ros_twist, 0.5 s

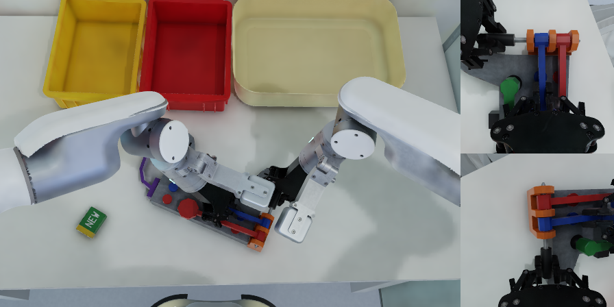R 396 -107 55, -16 32 -93, 37 90 25, 14. L 367 -23 54, -18 -47 -86, -94 34 1, 7. Camera 162 5 857, 37 -3 -93, 2 -100 3

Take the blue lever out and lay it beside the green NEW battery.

right_twist: {linear: {x: 0.089, y: -0.036, z: 0.000}, angular: {x: 0.00, y: 0.00, z: 0.00}}
right_gripper: {position: 0.000}
left_twist: {linear: {x: 0.000, y: 0.000, z: 0.000}, angular: {x: 0.00, y: 0.00, z: 0.00}}
left_gripper: {position: 0.000}
